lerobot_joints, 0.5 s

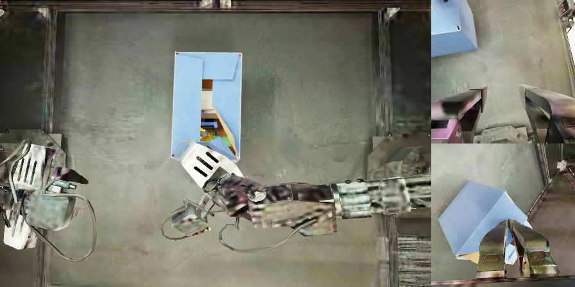R joints 7 9 3 -35 52 -29, 36 40 203, 40 50 -77, 47 61 64, 0. L joints -12 -43 35 1 68 -2, -44 235 259, -8 -47 -88, -98 17 -1, 39. Camera -11 -10 848, 10 1 -99, 1 -100 -1
{"right_j1.pos": 6.8, "right_j2.pos": 9.4, "right_j3.pos": 2.8, "right_j4.pos": -35.3, "right_j5.pos": 52.1, "right_j6.pos": -28.9, "right_grip.pos": 0, "left_j1.pos": -12.1, "left_j2.pos": -42.7, "left_j3.pos": 35.1, "left_j4.pos": 0.9, "left_j5.pos": 68.3, "left_j6.pos": -2.1, "left_grip.pos": 75}

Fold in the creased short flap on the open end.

{"right_j1.pos": 2.4, "right_j2.pos": 10.4, "right_j3.pos": 7.1, "right_j4.pos": -36.2, "right_j5.pos": 44.9, "right_j6.pos": -29.0, "right_grip.pos": 0, "left_j1.pos": -12.1, "left_j2.pos": -42.7, "left_j3.pos": 35.1, "left_j4.pos": 0.9, "left_j5.pos": 68.3, "left_j6.pos": -2.1, "left_grip.pos": 76}
